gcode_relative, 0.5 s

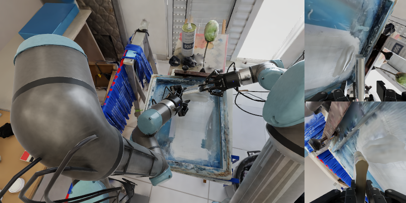R 573 -21 101, -14 89 -44, -58 -43 -69, 21. L 495 49 133, 79 -31 -54, 62 40 68, 57. Camera 58 16 775, 49 24 -84, 25 -96 -13

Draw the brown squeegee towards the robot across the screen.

T1 G91 G1 X0.0 Y0.0 Z0.0 A0.0 B0.0 C0.0 S0.0
T2 G91 G1 X-2.6 Y1.2 Z0.7 A-0.1 B0.2 C0.1 S56.5
